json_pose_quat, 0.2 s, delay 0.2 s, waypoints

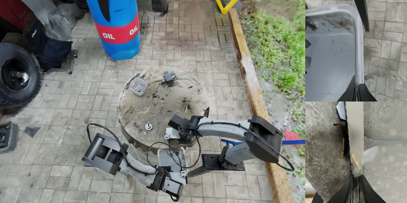R 122 -94 17, 9 9 -99, 100 2 9, 11. L -66 -37 -13, 23 -38 -89, -97 -11 -21, 2. Camera -136 48 891, 48 2 -88, 3 -100 -1
{"right": {"position": [0.122, -0.094, 0.017], "rotation": [0.001, 0.696, 0.715, 0.063], "gripper": 0.011}, "left": {"position": [-0.066, -0.037, -0.013], "rotation": [0.060, 0.711, -0.665, 0.222], "gripper": 0.002}}

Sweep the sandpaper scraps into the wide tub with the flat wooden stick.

{"right": {"position": [0.069, -0.108, 0.010], "rotation": [-0.017, 0.698, 0.716, 0.017], "gripper": 0.000}, "left": {"rotation": [0.055, 0.707, -0.669, 0.222], "gripper": 0.000}}
